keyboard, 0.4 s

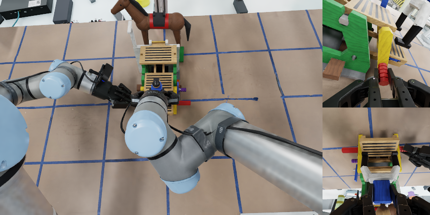R -45 586 314, 1 73 68, -100 0 2, 35. L -137 734 346, 86 45 -23, -1 -44 -90, 20. Camera 791, -5 91 40, 100 5 0

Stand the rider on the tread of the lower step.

R> f5 x35 L> x20
